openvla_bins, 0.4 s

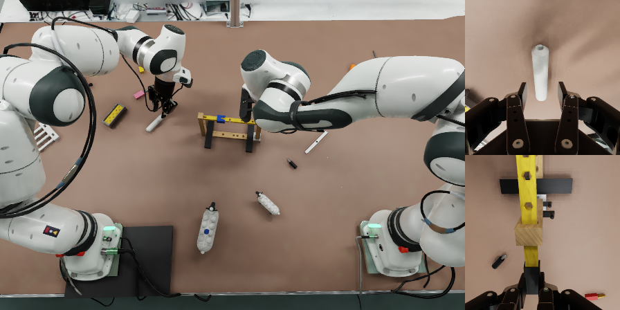R 166 -113 1003, 32 36 88, 10 -93 35, 18. L -298 -174 1132, -32 66 68, 76 60 -23, 44. Camera 1055, 0 -34 -94

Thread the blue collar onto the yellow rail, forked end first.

118 127 129 128 128 128 1 128 128 128 128 128 128 127
